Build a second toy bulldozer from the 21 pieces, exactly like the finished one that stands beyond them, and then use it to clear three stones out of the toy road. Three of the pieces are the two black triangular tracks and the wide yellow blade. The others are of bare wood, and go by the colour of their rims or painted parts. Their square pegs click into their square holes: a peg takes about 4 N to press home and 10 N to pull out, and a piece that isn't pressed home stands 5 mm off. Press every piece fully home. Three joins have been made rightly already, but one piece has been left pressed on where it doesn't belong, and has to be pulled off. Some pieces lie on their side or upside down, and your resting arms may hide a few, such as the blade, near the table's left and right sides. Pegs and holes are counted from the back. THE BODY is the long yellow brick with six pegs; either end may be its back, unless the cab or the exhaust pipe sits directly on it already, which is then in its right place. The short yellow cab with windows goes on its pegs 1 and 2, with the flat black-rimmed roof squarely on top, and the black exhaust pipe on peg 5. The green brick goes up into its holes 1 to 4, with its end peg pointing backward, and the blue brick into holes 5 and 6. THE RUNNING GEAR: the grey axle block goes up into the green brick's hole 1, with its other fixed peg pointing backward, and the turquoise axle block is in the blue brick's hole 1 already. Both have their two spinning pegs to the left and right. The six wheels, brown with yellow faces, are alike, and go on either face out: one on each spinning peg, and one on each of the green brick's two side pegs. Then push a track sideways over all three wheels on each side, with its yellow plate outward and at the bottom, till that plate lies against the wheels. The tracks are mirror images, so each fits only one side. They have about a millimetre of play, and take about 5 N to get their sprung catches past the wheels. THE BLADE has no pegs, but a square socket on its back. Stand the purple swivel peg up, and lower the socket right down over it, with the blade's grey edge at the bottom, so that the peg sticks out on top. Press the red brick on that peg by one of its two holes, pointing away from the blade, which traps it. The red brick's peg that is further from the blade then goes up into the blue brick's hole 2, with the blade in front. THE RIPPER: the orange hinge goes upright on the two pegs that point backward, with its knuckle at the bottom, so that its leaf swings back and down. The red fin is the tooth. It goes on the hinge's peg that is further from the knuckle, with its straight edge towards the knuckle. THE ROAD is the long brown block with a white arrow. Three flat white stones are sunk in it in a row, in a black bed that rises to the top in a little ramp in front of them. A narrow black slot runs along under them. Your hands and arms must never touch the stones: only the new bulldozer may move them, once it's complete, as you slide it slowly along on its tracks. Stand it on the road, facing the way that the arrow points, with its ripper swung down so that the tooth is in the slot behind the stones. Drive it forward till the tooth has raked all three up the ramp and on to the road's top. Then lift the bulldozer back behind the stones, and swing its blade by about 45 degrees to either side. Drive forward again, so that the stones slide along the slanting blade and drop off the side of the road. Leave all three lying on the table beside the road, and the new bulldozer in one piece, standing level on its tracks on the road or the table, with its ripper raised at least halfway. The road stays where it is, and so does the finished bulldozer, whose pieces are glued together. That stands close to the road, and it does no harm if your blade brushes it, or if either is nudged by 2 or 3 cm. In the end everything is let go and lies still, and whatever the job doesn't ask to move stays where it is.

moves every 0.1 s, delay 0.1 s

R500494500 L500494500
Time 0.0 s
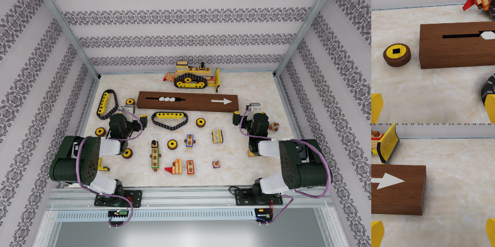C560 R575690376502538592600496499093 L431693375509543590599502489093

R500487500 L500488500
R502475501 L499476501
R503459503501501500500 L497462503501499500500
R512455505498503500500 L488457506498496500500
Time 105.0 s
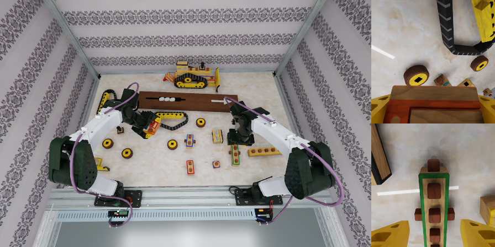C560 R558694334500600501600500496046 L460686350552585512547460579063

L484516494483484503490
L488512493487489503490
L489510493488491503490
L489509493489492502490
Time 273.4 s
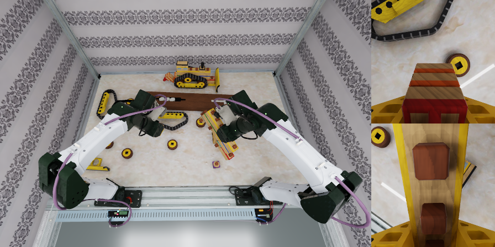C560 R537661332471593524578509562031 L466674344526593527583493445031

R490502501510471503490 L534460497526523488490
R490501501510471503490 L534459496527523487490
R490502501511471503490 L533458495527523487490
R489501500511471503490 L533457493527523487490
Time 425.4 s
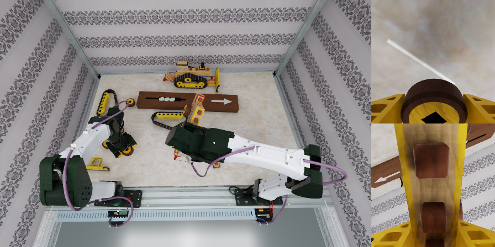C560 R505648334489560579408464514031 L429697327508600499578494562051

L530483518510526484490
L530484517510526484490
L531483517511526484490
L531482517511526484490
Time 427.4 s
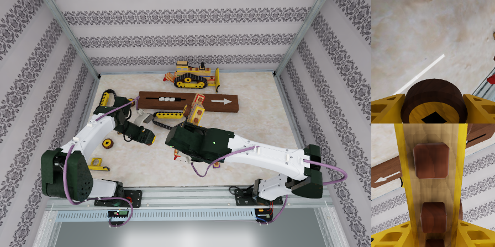C560 R505648334489560579408464514031 L460681336560580499570447451051

L530469510521522480490
L530467510521522480490
L530466511522522480490
L529465510523521479490
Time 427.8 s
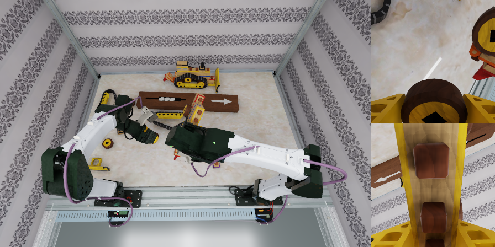C560 R505648334489560579408464514031 L465677336568573497553448433051

L528466508522521479490
L528465507523520478490
L528463508523520478490
L527463507524520478490
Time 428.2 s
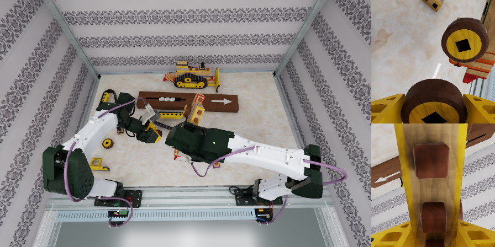C560 R505648334489560579408464514031 L470672336576565494534453418051

L526462508525520478490
L526462506524519477490
L525462505524519477490
L524461503524518476490
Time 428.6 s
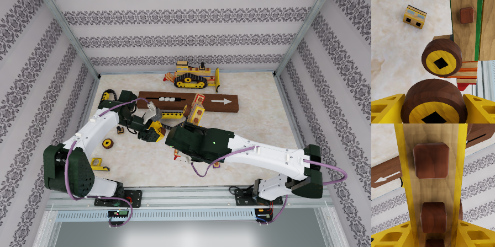C560 R505648334489560579408464514031 L475667336582556491514465407051

L523460503525517476490
L519466503520513480490
L515471505515509484490
L512475506512506487490
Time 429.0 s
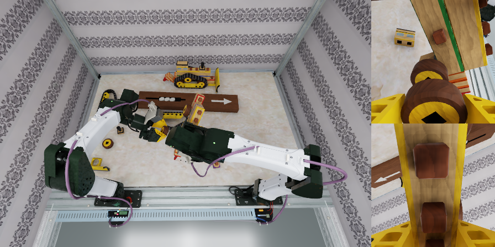C560 R505648334489560579408464514031 L478663335586549489501475403051

L511477507510505488490
L510478507509504489490
L510479507509504489490
L510479507508504490490
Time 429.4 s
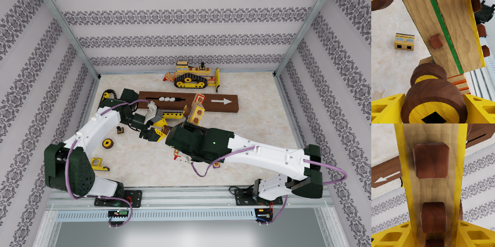C560 R505648334489560579408464514031 L479662335587548488499478402051

L510480507508503490490
L510480506507503490490
L509480506507503490490
L509480505507503490490
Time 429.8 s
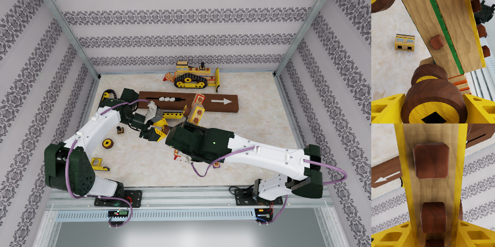C560 R505648334489560579408464514031 L479662336587548488499479402051

L509480506507503490490
L509480506507503490490
L509480506507503490490
L509480506507503490490
L509480506507503490490
L509482505506503491490
L507487503505502493490
L504493502503502495490
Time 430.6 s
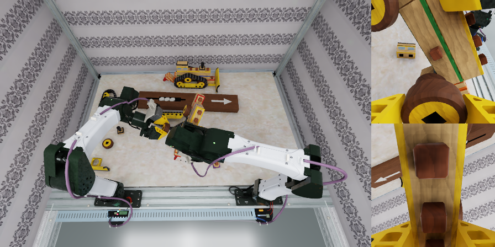C560 R505648334489560579408464514031 L481658337590543489496483402051

L502496501502501497490
L502497500
L501497501
L501497501
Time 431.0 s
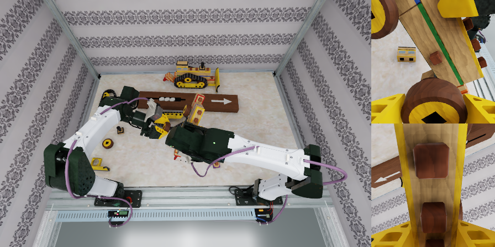C560 R505648334489560579408464514031 L481657337590542488495484401051

L501497500
L501497500
L506492499505504494490
L510486498511508490490
L515488498511508490490
L517492498510507492490
L516496499507505494490
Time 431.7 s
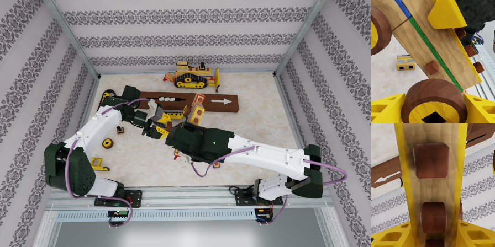C560 R505648334489560579408464514031 L485655336592537486487493401051

L512499500505503496490
L509502500501501497490
L508505499
L508507498
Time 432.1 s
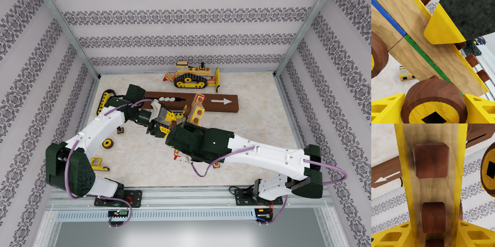C560 R505648334489560579408464514031 L488654336592536485484500401051

L508508497497499500490
L506506498
L503505498
L500504499
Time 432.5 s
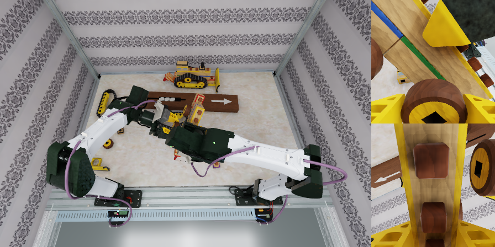C560 R505648334489560579408464514031 L491655336592535484483499401051

L499504499
L499504498
L499504498
L499504498
L499504498
L499504497
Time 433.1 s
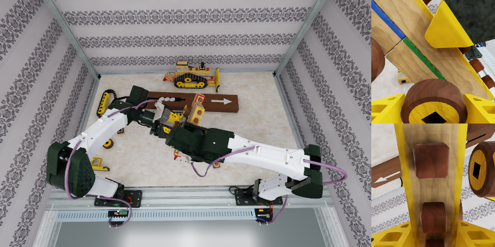C560 R505648334489560579408464514031 L491655336592535484484499401051

L499503497
L499501498
hold
hold
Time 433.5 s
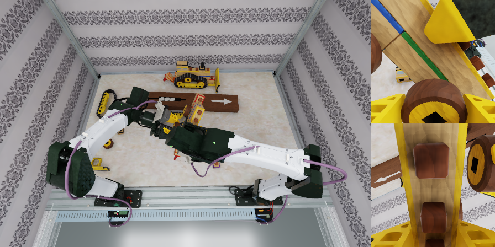C560 R505648334489560579408464514031 L491656336592535484484497401051

hold
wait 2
L499498499
L500498500
hold
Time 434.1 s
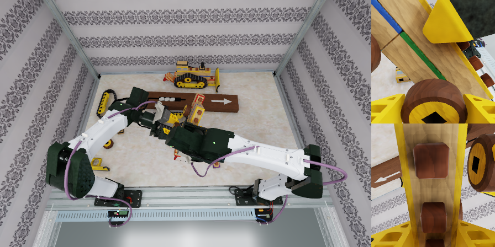C560 R505648334489560579408464514031 L490656336593535484484497401051

hold
hold
L502501500
L504502500501500500490
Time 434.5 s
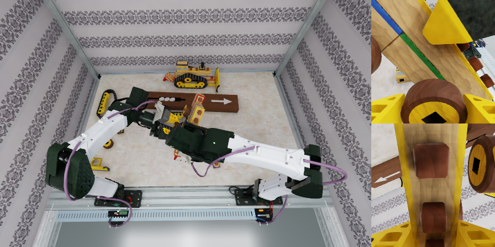C560 R505648334489560579408464514031 L491656336592535484484497401051

L505503499
L505503500502499499490
L504501501
L502499502
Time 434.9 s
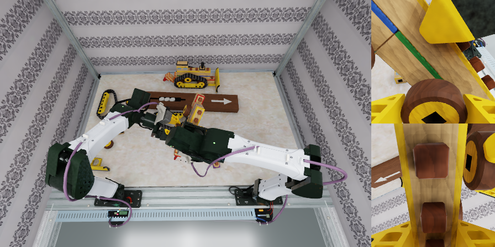C560 R505648334489560579408464514031 L492658335593535484484498401051

L501498503
L501498503
L500499502
hold
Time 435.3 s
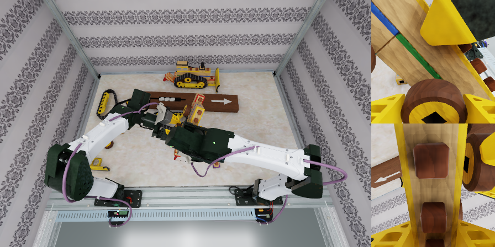C560 R505648334489560579408464514031 L492657335593534485485499401051

hold
L501500502
L501500503
L501500502
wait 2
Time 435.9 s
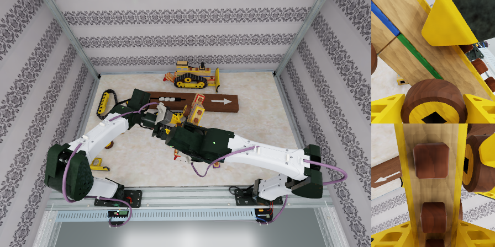C560 R505648334489560579408464514031 L493657336593534485485499401051

hold
L502501501
L503501501
L504502501
L504503501
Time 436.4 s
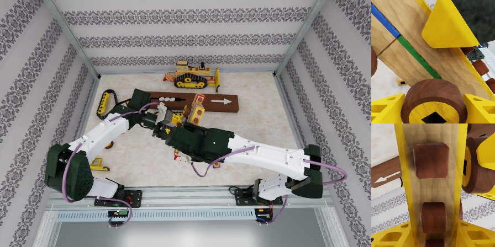C560 R505648334489560579408464514031 L493657336593534485485500401051

L503504500
L503504500
L502503500
L502503500
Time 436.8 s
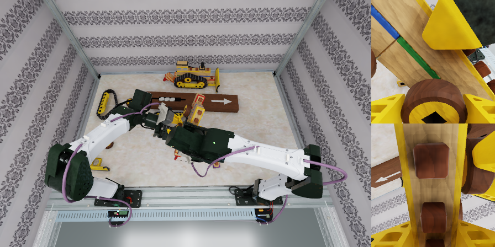C560 R505648334489560579408465514031 L494657335593534485485499401051

L501502501
R498499501 L501502501
R498499501 L501502500
R498499500
R498499500 L501502500
R498499501 L501502500
R498499501 L501502500
R498499501
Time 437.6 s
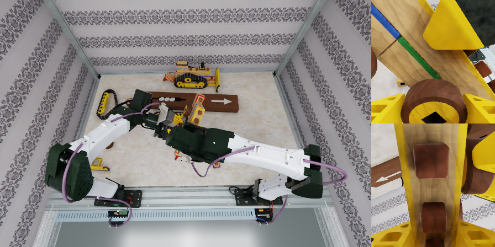C560 R506648334489560579407465514031 L494657336593534486485499401051

R498499501
R498499501
R497499501
R497499500
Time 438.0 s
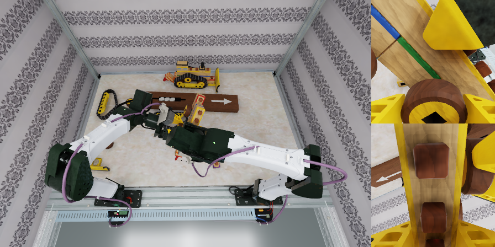C560 R506648334490561579407465514031 L494658336593534486485500401051

R497499500
R497499501
R498499501
R497499501
R497499501
R497499501
R497499501
R497499501
R497499501
R497499501
R497499500
R497499500
R497499501
R498499501 L499501499
R498499501 L499502499
R497499501 L499502499499500500490
R497499501 L499502499
R498499501
R498499500
hold
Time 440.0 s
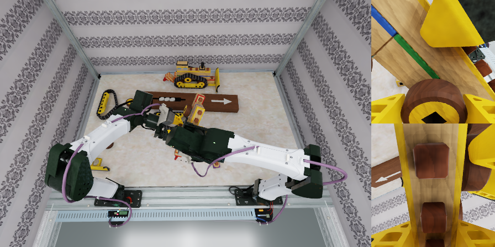C560 R505648334489560579408465514031 L495658335593534485485499401051

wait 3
R492494501501500506490 L504503498
R485489502502499511490 L509505496499501500490
R479484502502499515490 L510506495
R480484503502500515490 L507504496
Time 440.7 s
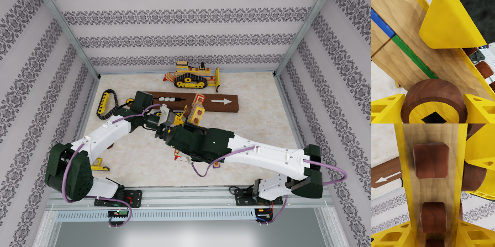C560 R505648334489561579408465514031 L495659335593533485484499401051

R480484503502500515490 L505504496
R480484503503500515490 L504503497
R481483503503500515490 L504502497
R481483503503500515490 L504502497
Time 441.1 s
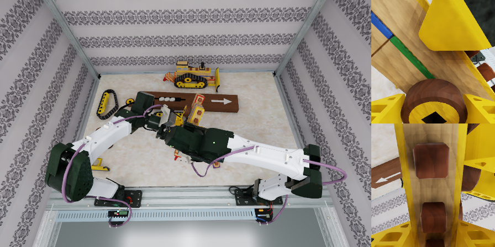C560 R505648334489561579407465514031 L496659335593533485485499401051

R481483503503500515490 L504502497
R481483503503500515490 L503502497
R481483503503500515490 L503502497
R490490502502500509490 L504501497500502501490
R497496502501501503490 L505501498
R502501502500501499490 L505500499
R502501502 L505500499
R506504502500501496490 L505500499
R510507501500501493490 L505500499
R512510501499501491490 L505500499
R514511501499501489490 L505500498
R515513501499501488490 L504500498
R516514501499501487490 L502499499
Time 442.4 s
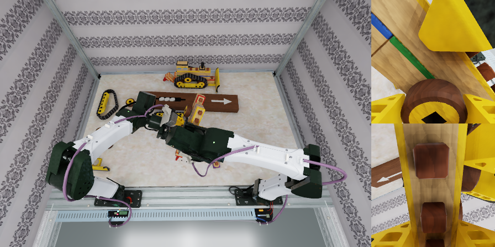C560 R506649334490561578407466515031 L497660335593533484484499401051

R518516500499501486490 L501498499
R519517500499501485490 L501498499
R518517500499500485490 L501498499
R518517500499500485490 L501498499
R518517500499500485490 L501498499
R518517499499500485490 L501498499
R518517499499500485490 L501498499
R517516499499500486490 L501497499
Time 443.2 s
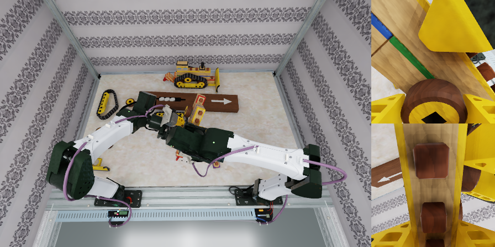C560 R506649334491561578407467515031 L497660335593534484484498401051

R517515499499500486490 L500496499
R517515499499500486490 L500496499
R516514499499500486490 L500496499
R516515499499500486490 L500496499
R516514499499500486490 L500496499
R516514499499500486490 L500496499
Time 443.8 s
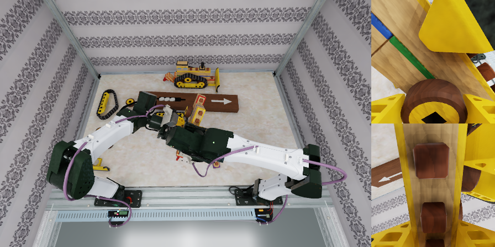C560 R506649334491561579407467515031 L498660335593535484484498401051

R516515499499500486490 L500496499
R516514499499500486490 L500496499
R517515499499500486490 L500496499
R517515499499500486490 L500497499
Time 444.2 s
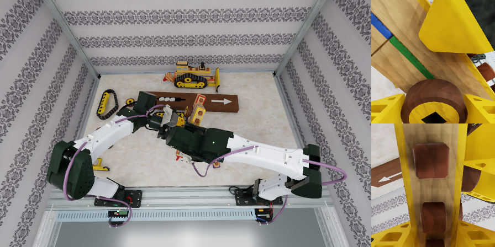C560 R506649334491561579407467515031 L497660335592535484484499401051

R516515499499500486490 L500497499
R516515499499500486490 L500497499
R517515499499500486490 L500497499
R517515499499500486490 L500497499
R516515499499500486490 L500497499
R516515499499500486490 L500497499
R517515499499500486490 L500497499
R517515499499500486490 L500497499
R516515499499500486490 L500497499
R516515499499500486490 L500497499
R517515499499500486490 L500497499
R517515499499500486490 L500497499
R517515499498500486490 L500497499
R517515499498500486490 L500497499500501499514
R516515499498500486490 L500498499500501499514
R517515499498500486490 L500497499500501499512
R517515499498500486490 L499501502
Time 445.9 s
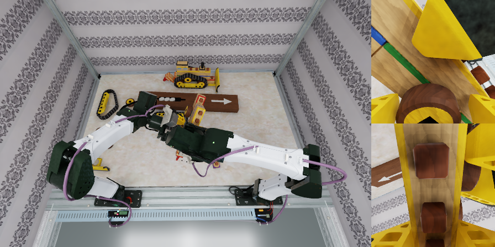C560 R506649334491561579407467515031 L498659333593532481481499402064

R517515499498500486490 L498504504500497502500
R517515499498500486490 L498505504500497502500
R517515499498500486490 L498505504500497503500
R516515499498500486490 L498505504500497503500
R516513499498500487490 L494503505500497503500
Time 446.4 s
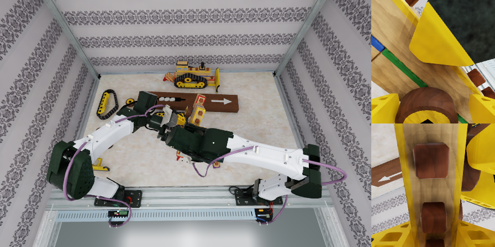C560 R507650334492561579406469515031 L498658333593532481480499402064

R514509499499500489490 L489502507500497503500
R511505499499500492490 L480500509500496503500
R509504498499500494490 L473500511499496504500
R508504497499500495490 L468505524499492507500
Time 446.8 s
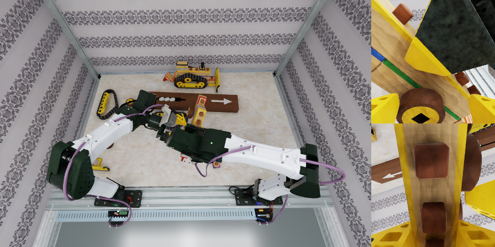C560 R509652334496561579405474515031 L495656334593531480479501402064

R507504497498500495490 L467511533498489510500
R507504497498500495490 L470519535496488512500
R507503497498500495490 L470527538494486514500
R507503497498500495490 L470530540495485516500
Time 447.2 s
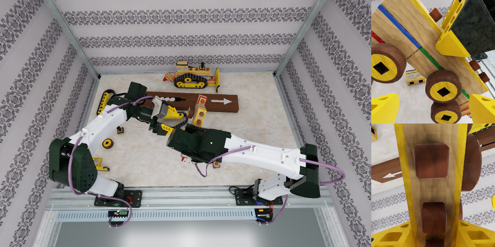C560 R509652334496561579404475515031 L489653342593533487485502401064

R506503497498500496490 L470532544496484518500
R506503497498500496490 L467533545496483518500
R506503497498500496490 L465534545495482519500
R506503497498500496490 L463535545494482519500
